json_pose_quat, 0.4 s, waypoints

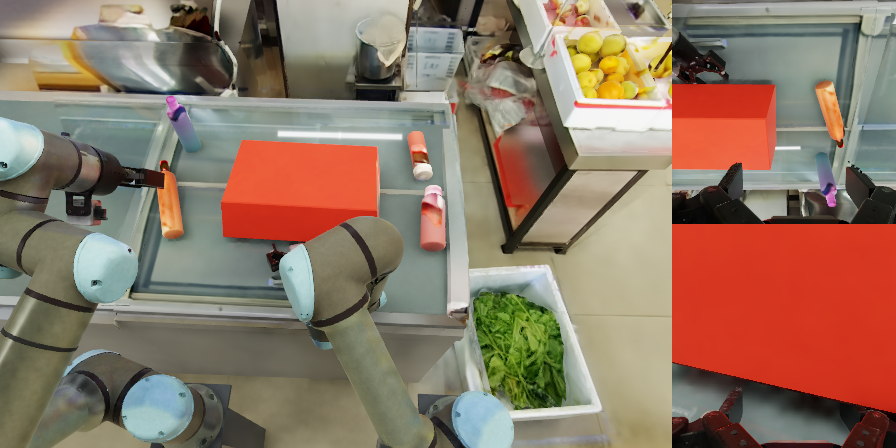R 486 131 7, 83 35 -43, 34 -93 -9, 85. L 372 366 439, 51 -2 -86, 3 100 -1, 87. Camera -90 -43 1056, 53 3 -85, 5 -100 0
{"right": {"position": [0.486, 0.131, 0.007], "rotation": [0.133, -0.835, -0.123, -0.519], "gripper": 0.085}, "left": {"position": [0.372, 0.366, 0.439], "rotation": [0.265, 0.011, 0.964, -0.008], "gripper": 0.087}}

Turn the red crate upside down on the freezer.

{"right": {"position": [0.487, 0.131, 0.003], "rotation": [0.136, -0.831, -0.121, -0.525]}}
